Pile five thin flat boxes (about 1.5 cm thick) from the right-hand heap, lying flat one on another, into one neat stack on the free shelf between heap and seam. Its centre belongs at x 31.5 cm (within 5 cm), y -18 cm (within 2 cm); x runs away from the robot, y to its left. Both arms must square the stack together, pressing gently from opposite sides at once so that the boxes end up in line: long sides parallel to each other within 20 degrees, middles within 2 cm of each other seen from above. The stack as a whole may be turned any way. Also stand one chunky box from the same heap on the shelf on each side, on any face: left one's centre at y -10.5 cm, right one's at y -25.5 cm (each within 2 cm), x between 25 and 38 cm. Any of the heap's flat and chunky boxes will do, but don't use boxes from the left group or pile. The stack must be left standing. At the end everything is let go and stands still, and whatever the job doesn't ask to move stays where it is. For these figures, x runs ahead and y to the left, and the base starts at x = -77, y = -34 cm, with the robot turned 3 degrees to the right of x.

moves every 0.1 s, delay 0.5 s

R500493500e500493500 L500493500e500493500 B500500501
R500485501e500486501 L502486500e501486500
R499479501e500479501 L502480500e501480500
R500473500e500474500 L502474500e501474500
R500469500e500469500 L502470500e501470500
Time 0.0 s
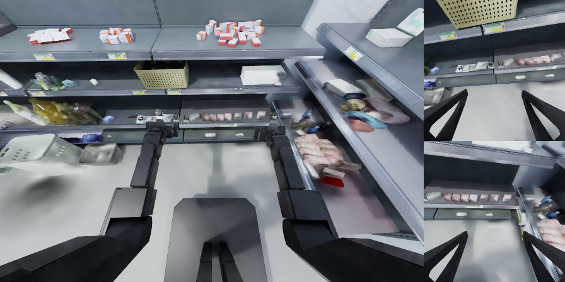C560 R574632349508556583599488498099e580606232 L439627350492552585599514501099e434606232

R500465501e500465500 L502466500e501466500
R499461501e500462501 L502462501e501462500
R499458501e499458500 L502459501e501458500
R501458501e499454500 L501459501e501454500
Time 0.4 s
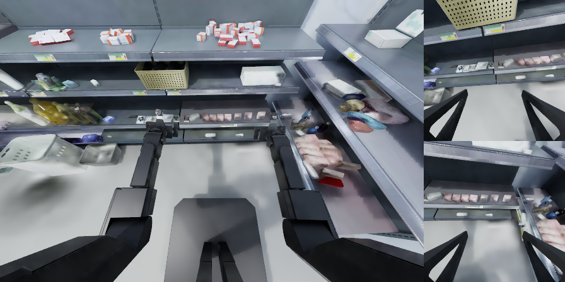C560 R574633346510556582599488495099e576607229 L439628351494552585599514498099e430607233

R501457502e499450500 L501458501e501450499
R501458502e499446500 L500458501e502446499
R500457502e497443500 L500458501e503443499
R501457503e496439500 L501458502e504439499
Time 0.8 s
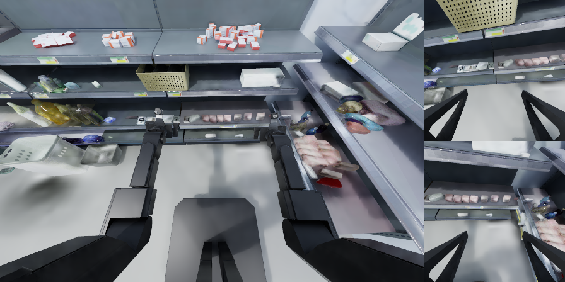C559 R574628352508557582599489497099e580604236 L440623354492553585599513501099e433603236

R501456503e495435500 L501458502e505436499
R501463503e494438500 L501464503e507439499
R500469504e492442499 L500470504e508442498
R500468503e492438499 L500468503e508438498
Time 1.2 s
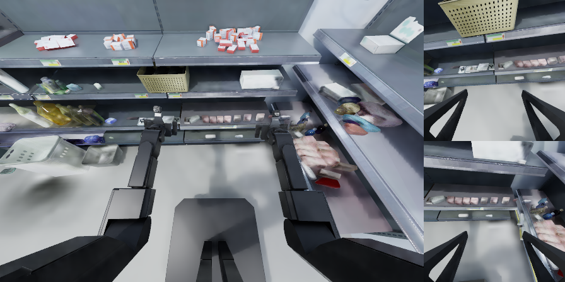C559 R571625347509557582599489496099e577605231 L437620350493553585599513501099e429604233

R500471502e492441499 L500471502e508441498
R500466503e492437499 L500467503e508437498
R500470502e492440499 L500471502e508440498
R500466503e492436499 L500466503e508436498
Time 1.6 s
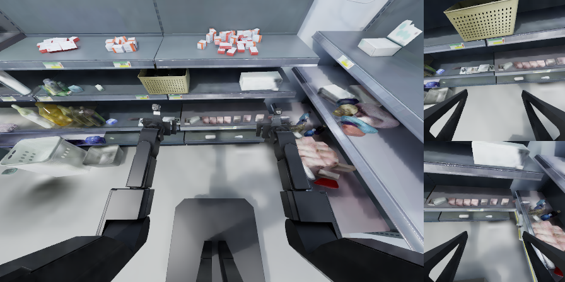C560 R574624342510556582599489496099e579606226 L439620345493552585599513500099e429605228

R500469502e492439499 L500470502e508439498
R500472503e492442499 L500472503e508442498
R500468503e492438499 L500468503e508438498
R500471502e492441499 L500472502e508441498
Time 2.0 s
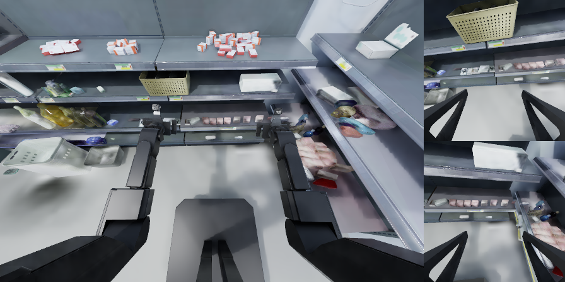C559 R573625347510557582599489496099e579607231 L439620350493553585599513500099e429606233

R500471502e492441499 L500471502e508441498
R500475502e492444499 L500474502e508444498
R500477502e492447499 L500478502e508447498
R500480501e492450499 L500481502e508450498
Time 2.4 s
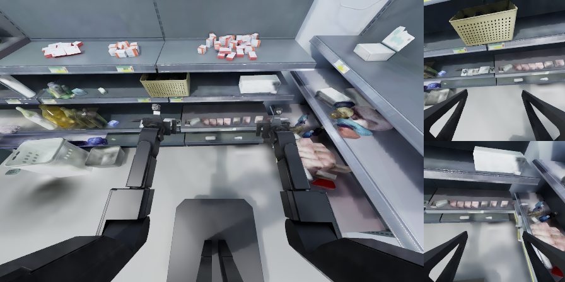C560 R571624345509556582599489497099e578606228 L436619347493552585599513501099e428605229

R500483501e492453499 L500484501e508453498
R500483500e493456499 L502483500e508456498
R499484500e493459499 L501483500e508459498
R498483500e493462499 L500483500e507462498
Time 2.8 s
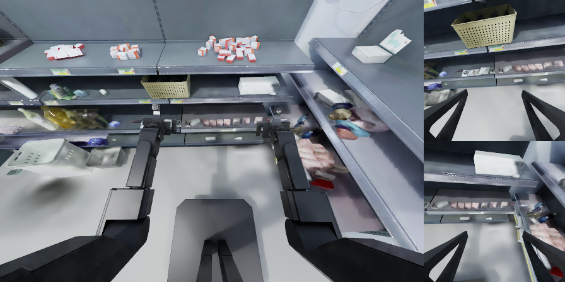C559 R574624349510555583599489496099e579606232 L439619352494551586599513500099e429605235

R498484500e494464499 L501485500e507465498
R499483500e495467499 L502484500e507468499
R500483500e496470499 L503484500e506471499
R501483500e497473499 L502484500e505473499
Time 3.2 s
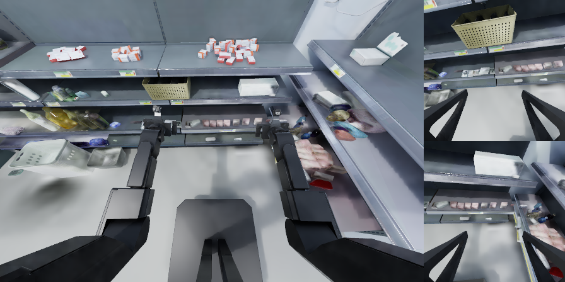C560 R575626349510555583599488496099e580606232 L440621352493552585599513500099e431605234

R501484500e498475499 L500484500e503476499
R501484500e499478499 L500484500e502478499
R500484500e499481500 L501483500e501481500
R500485500e499484499 L501485500e501484500
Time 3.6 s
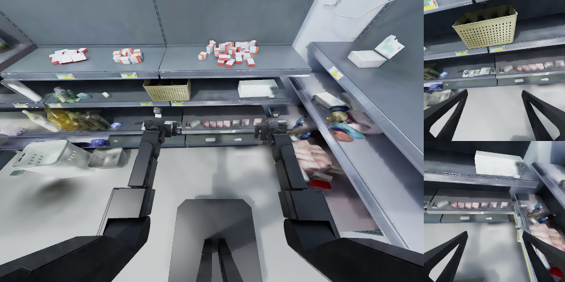C560 R576629348509556583599488497099e582606231 L441625351493552585599513500099e433605233

R500488500e500487500 L501488500e501487500
R500490500e500490500 L501491500e501490500
R500494500 L501494501
R500496501 L501496501
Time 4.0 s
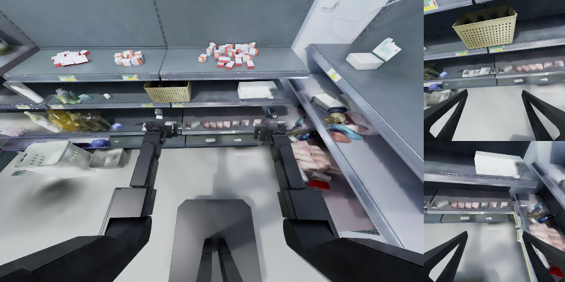C559 R570631347509556582599488497099e575606230 L435627350493552585599513500099e428606232

R500498501 L501498501
R500498500 L501498500
R500497500 L501498500
R500497501 L501498501
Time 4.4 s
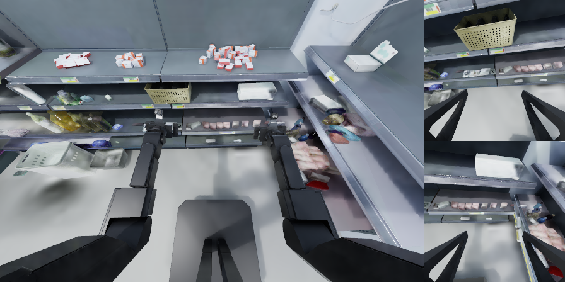C559 R574632348510556582599489496099e578607232 L439627352493552585599513500099e431607234

R500498501 L501498501
hold
R501486499497499500500 L500487499496501498500
R501472499494498501500 L500475499492503495500
R502447502494497501500 L496452502492503492500
R507433505494497500500 L489438505491503492500
R508422507495497501500 L484427507491504493500
R507423504493497501500 L483427505489504493500
R506424504493497501500 L486429505489504492500
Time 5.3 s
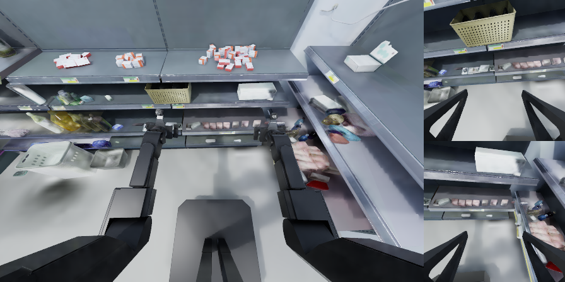C559 R573632346507563577600490499099e580607233 L442628350499561579600508496099e431606236

R506425504492497501500 L487432504489503492500
R506432503493497501500 L486440503489502493500e404428535
R512438501493495494500 L479447499489505500500e394408529
R516450497492495490500e587382537 L477456497489505504500
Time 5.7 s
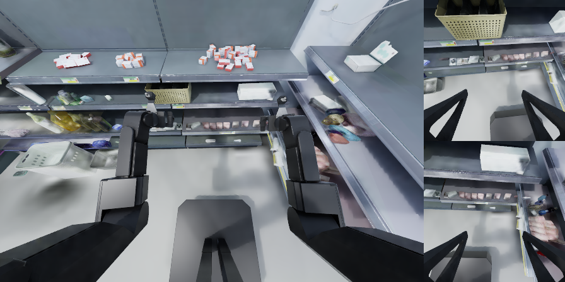C559 R574609345501577564600494505099e588601243 L442607349515577562599490489099e424601247

R507454499494496494500 L490460500491504499500
R495465498494496499500 L499470500491504496500
R499471497494497499500e515443513 L488475500491501499500e474447509
R506482499497499498500e511463505 L482485501495498501500e481463502
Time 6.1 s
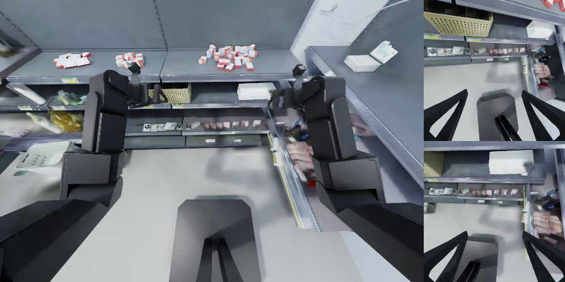C559 R575584345493586551600503508099e609580260 L440583348531584545595471487099e405583262

R508489502502500497500 L484494503499497503500
R501503498 L492503500
R500504498 L493504500
R499502498 L494503500
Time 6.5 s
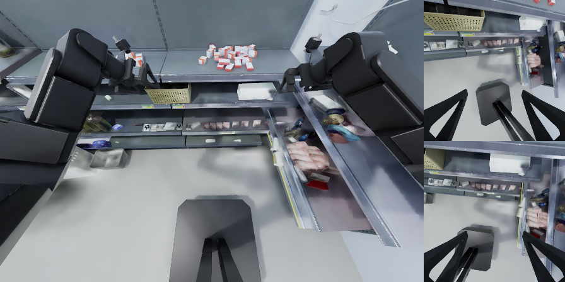C559 R574569344491591541599503514099e628549270 L442570347541586531591462484099e388561269

R499502498 L494503500
R499502499 L494502499
L495501499
L495500499
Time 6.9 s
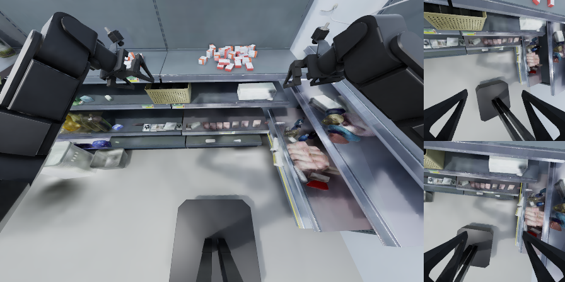C559 R576566345493590543599501513099e630542271 L439567348540586532592463485099e385554270

L498501499
L499501500
hold
B505501500
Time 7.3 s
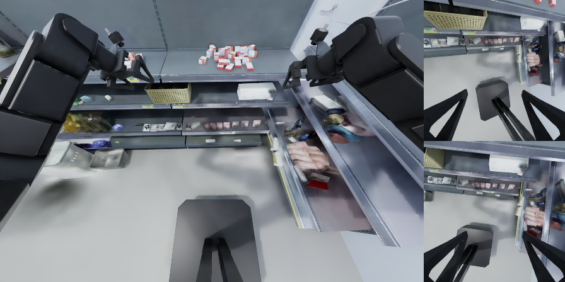C559 R576566345493590542599501514099e630542271 L439567348539586532592464486099e385554270

B509503500
B514505501
B518506501
B519508500
B520508500
B519508501
B519508501
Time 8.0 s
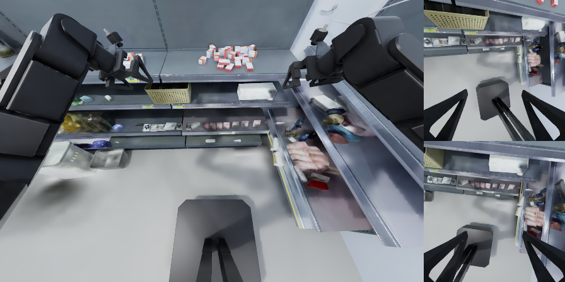C559 R576566346493590543599501514099e630543272 L438568349539587531592464487099e384554270

B519508501
B519508501
B520508501
B520508501
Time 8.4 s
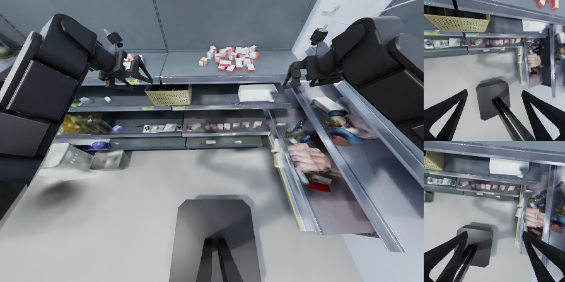C559 R573565350493590542599501515099e629541277 L435566353538587532592464488099e383552273

B520508500
B519508500
B519508501
B519508501
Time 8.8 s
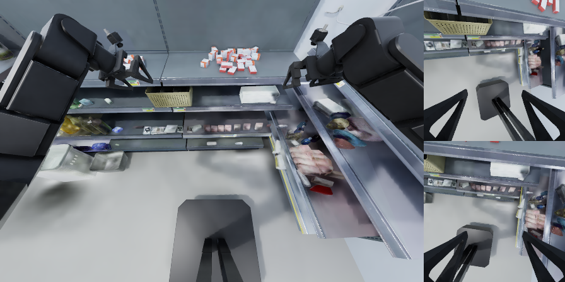C560 R573565348492590542599501516099e630541275 L435566348538587532593464489099e384552268

B519508501
B519508501
B519508501
B519508501
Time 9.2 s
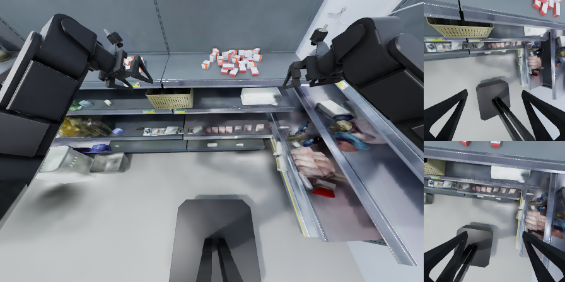C560 R574566346492590542599501516099e630542274 L436568347538587532593464489099e385554266

B519508500
B520508500
B520508501
B520508501
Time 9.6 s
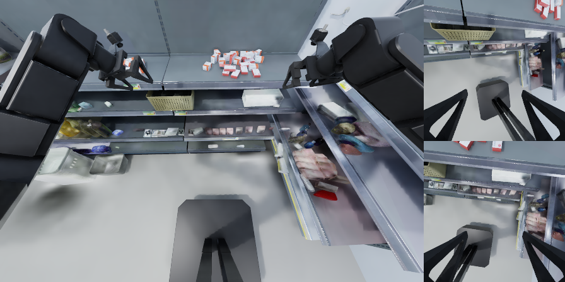C559 R576566344493590543599501514099e631542271 L438567347538587532592464487099e385553268

B520508501
B519508501
B519508501
B519508501
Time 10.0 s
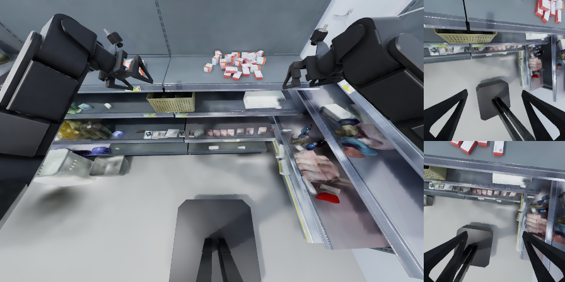C560 R575566341494590543599501513099e629542267 L437567345539587531592464486099e384553267

B519508501
B519508500
B519508500
B519508501
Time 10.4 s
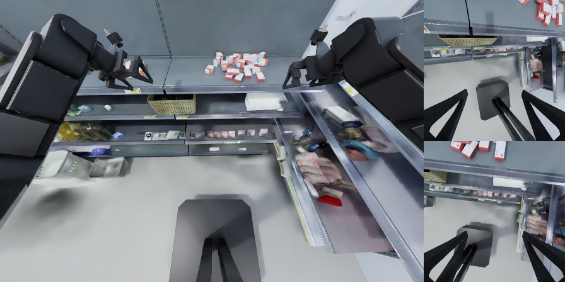C559 R574570348493590542599501516099e630546276 L436571349538587532593464489099e384557269

B519508501
B519508501
B520508501
B520508501
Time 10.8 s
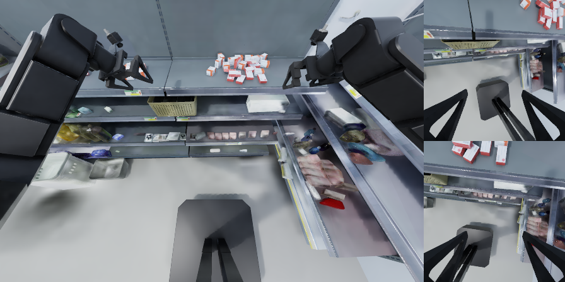C559 R578562343493590543599501514099e633538269 L440563347539587532592464487099e387549267

B520508501
B520508500
B519508500
B519508501
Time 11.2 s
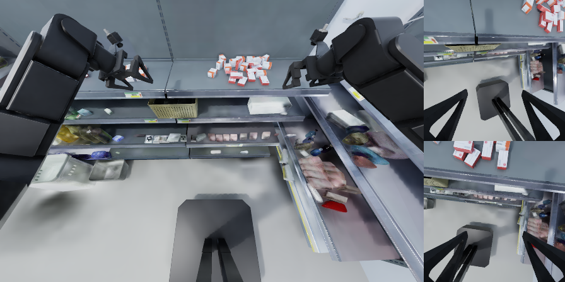C559 R579565347494590543599501513099e633541273 L441566352539587531592464486099e387552274

B519508501
B519508501
B519508501
B519508501
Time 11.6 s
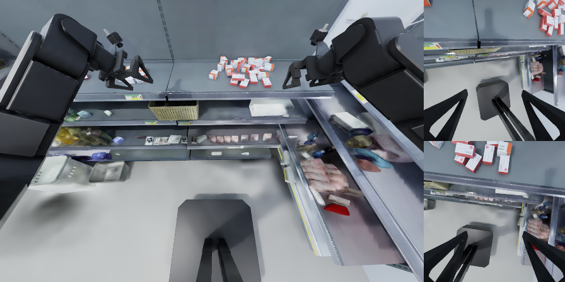C559 R576566345493590542599501515099e632542271 L438568347538587532592464488099e386554267

B519508500
B519508500
B519508501
B520508501
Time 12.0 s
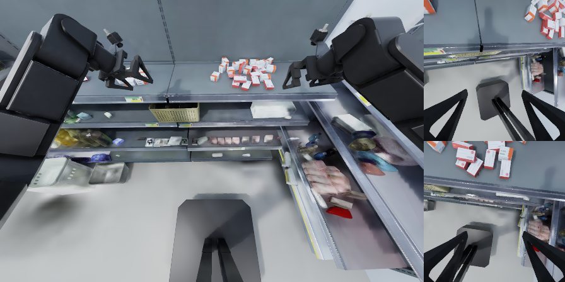C560 R575568346493590543599501514099e630544272 L437569350539587531592464487099e384555270

B520508500
B520508501
B519508501
B519508501
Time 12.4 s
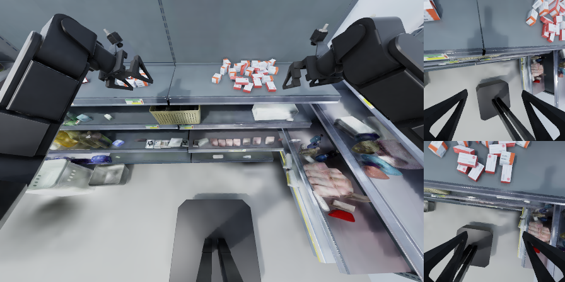C559 R575563344493590543599501515099e630539271 L437564347538587532592464487099e384550267

B519508501
B519508501
B519508501
B519508501
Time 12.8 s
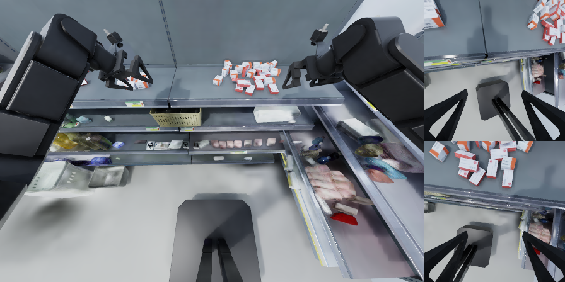C560 R576566345493590543599501514099e630542271 L438567349539587531592464487099e384553269

B519508500
B520508500
B520508501
B520508501
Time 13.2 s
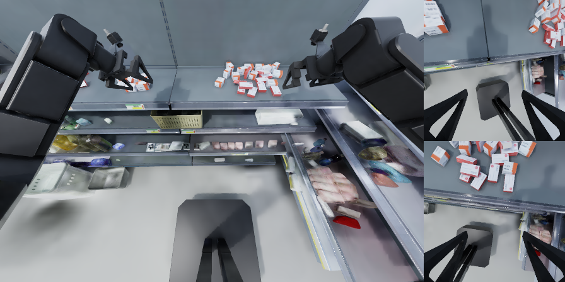C559 R576566344493590543599501514099e631542270 L438567348539587532592464487099e385553268

B520508501
B519508501
B519508501
B519508501
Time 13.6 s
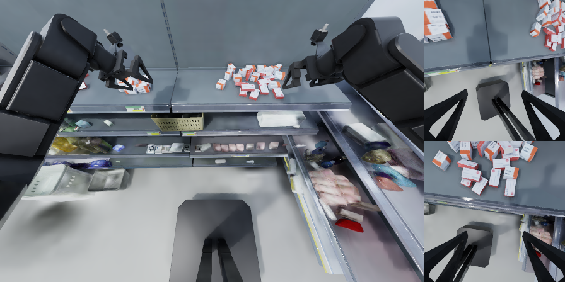C560 R575565346493590542599501515099e630541273 L437566348538587532592464488099e385552269

B519508500
B519508500
B519508501
B519508501
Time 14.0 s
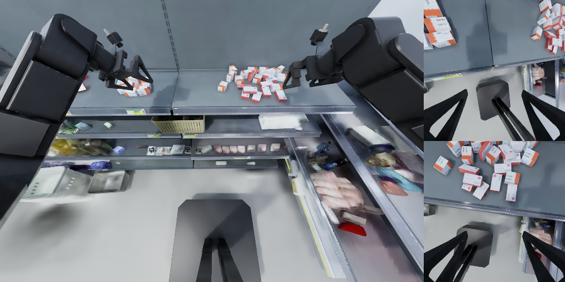C559 R573567347493590543599501514099e628543274 L435569350538587532592464487099e382555271

B519508501
B520508501
B520508501
B520508500
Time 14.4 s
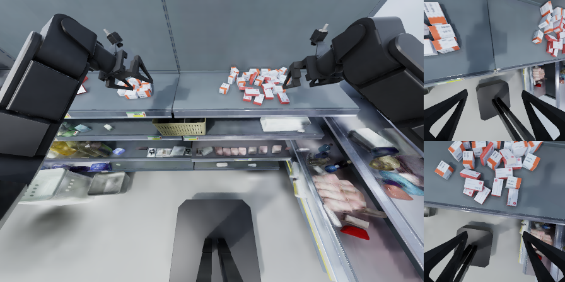C559 R576568345493590543599501515099e631544272 L438569347538587532592464487099e385555268

B519508500
B519508501
B519508501
B519508501
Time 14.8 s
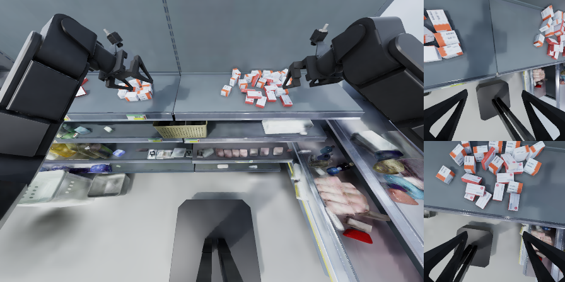C559 R576565347493590543599501515099e631541274 L438567349538587532592464488099e385553269

B519508501
B519508500
B519508500
B520508501
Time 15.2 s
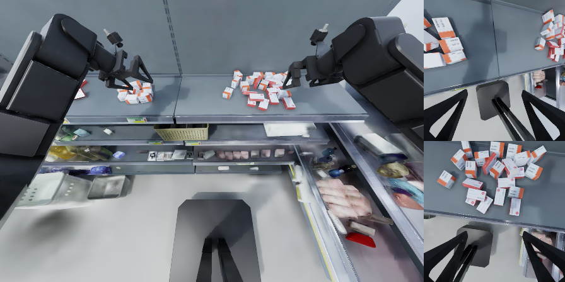C559 R574567342493590543599501514099e628543269 L436568345538587532592464487099e383554266

B520508501
B520508501
B520508501
B519508501
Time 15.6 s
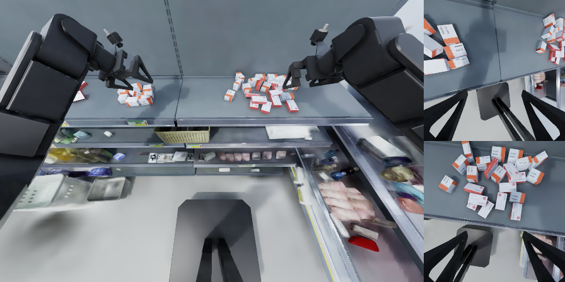C560 R575567346493590543599501514099e630543272 L437569349538587532592464487099e384555269

B519508501
B519508500
B519508500
B519508501
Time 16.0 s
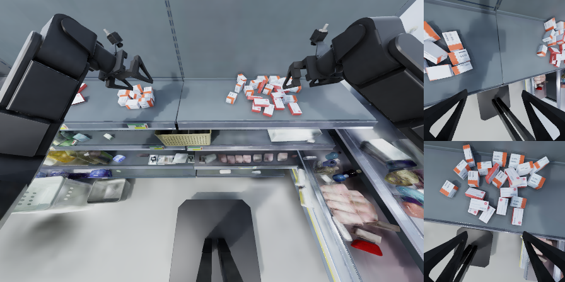C560 R574567349493590542599501515099e630543275 L436569350538587532592464488099e384555270

B515507501
B510505500
B506503500
hold
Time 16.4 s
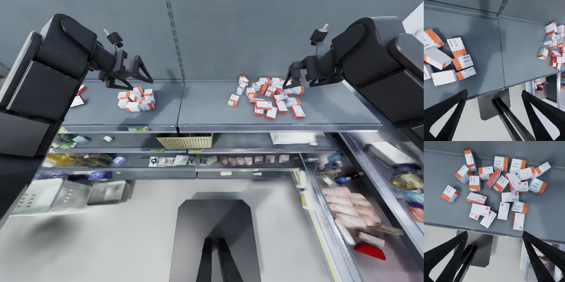C560 R574566344493590543599501514099e629542271 L436567347538587532592464487099e383553268

hold
hold
hold
R496504501498502500500
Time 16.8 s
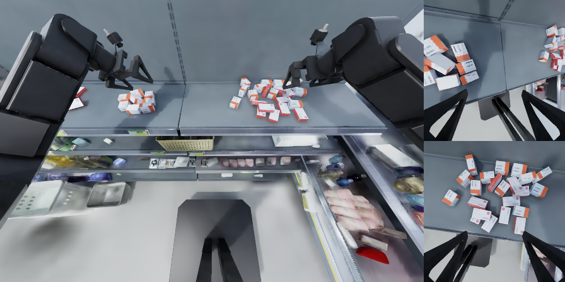C559 R573563347493590543599501515099e628539274 L435565350538587532592464487099e382551270

R492509503497504500500
R484515506495504500495
R481517508494506500495e485490524
R482517510494507500493e483489526
R482519509493507499500
R483521508493507500495
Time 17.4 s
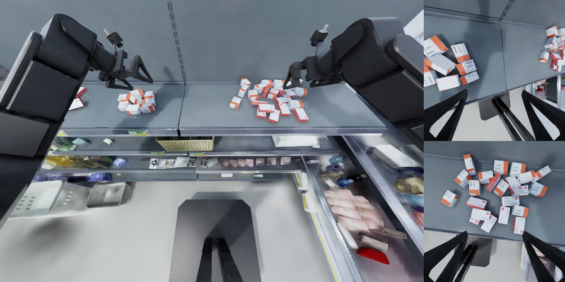C559 R577566345495591541599500511099e631540273 L439566347538587532592464487099e386552268

R483520508494506500500
R489517507495506500500e486492517
R491515507496505499500e488490515
R496512506499502498500
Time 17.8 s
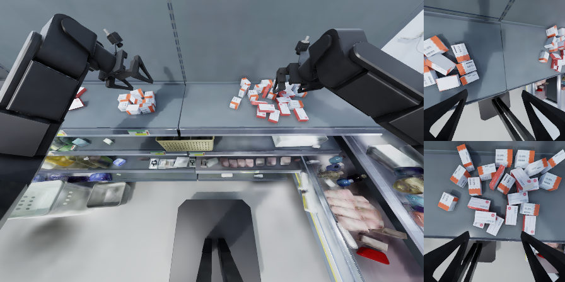C559 R570574347499594533600501501091e625538281 L439566347538587532592464487099e386552268

R496514504
R498514500
R499516498e499493503
R498509499e499490504
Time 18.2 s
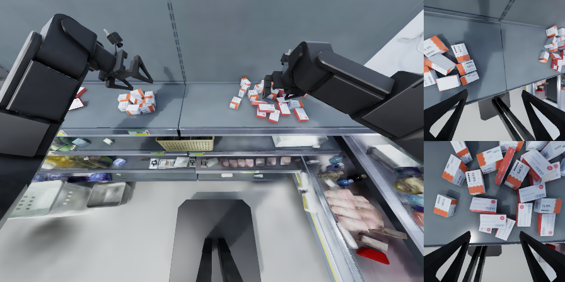C559 R565581349501597526600501493088e620539287 L439566347538587532592464487099e386552268

R504498502
R502494504
R502496503
R502496503
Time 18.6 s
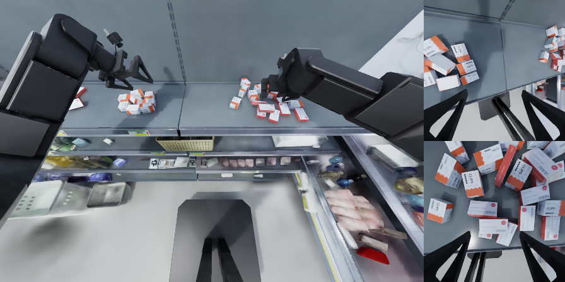C559 R563587350500597526600502493088e618538289 L439566347538587532592464487099e386552268

R502496502
R502497502
R501498501
hold
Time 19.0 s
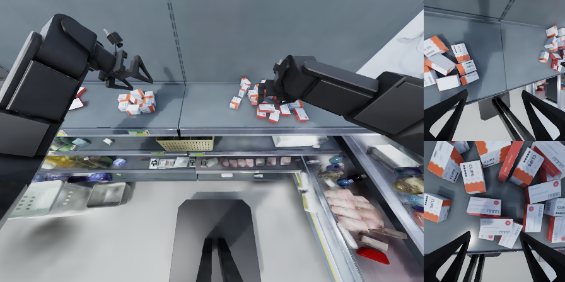C559 R563588349502597525600500495088e617537290 L439566347538587532592464487099e386552268

hold
hold
R501505500
R501509501500501500500
R501514499
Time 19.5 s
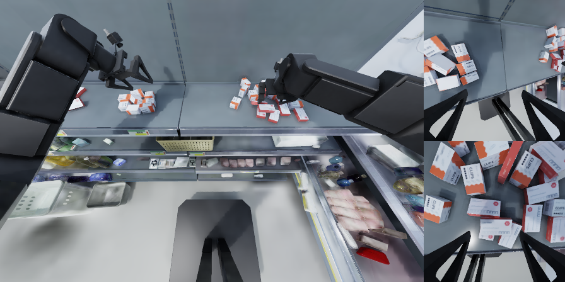C559 R563587350502597526600500494088e617537290 L439566347538587532592464487099e386552268

R499518497e498499502
R498518495e498497502
R500513496
R501509499
R500510498
R499511497
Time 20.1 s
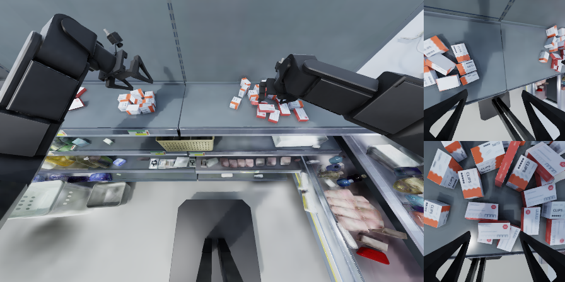C559 R563590351500596527600502492088e617537290 L439566347538587532592464487099e386552268

R498512496
R497509496e498499502
R497506497e499497502
R498503497
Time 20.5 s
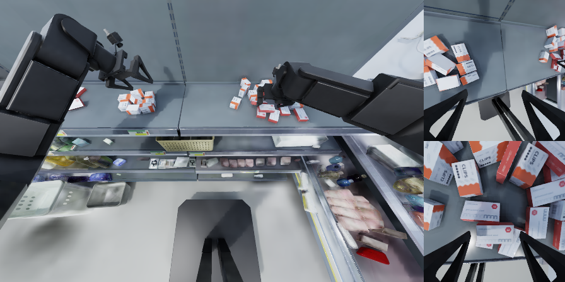C559 R564593351502596527600500492088e617537290 L439566347538587532592464487099e386552268

R498501499
R498502498
R498502499
R498501499
